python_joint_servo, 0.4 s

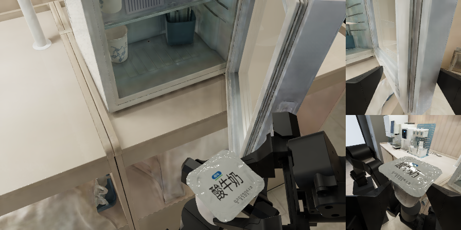R joints 60 42 43 -18 1 0, 150 -77 288, 49 82 -29, 86 -51 1, 52. L joints -67 136 71 64 -7 0, 256 -215 83, 49 -87 -2, -87 -49 0, 85. Camera 41 38 615, 57 -27 -77, -42 -91 0
right.servo_j([1.056, 0.739, 0.750, -0.307, 0.025, -0.003])
right.gripper.move(0.052)
left.servo_j([-1.170, 2.375, 1.237, 1.112, -0.115, 0.000])
left.gripper.move(0.085)

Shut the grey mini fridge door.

right.gripper.move(0.048)
left.servo_j([-1.124, 2.336, 1.156, 1.155, -0.088, 0.007])
left.gripper.move(0.086)
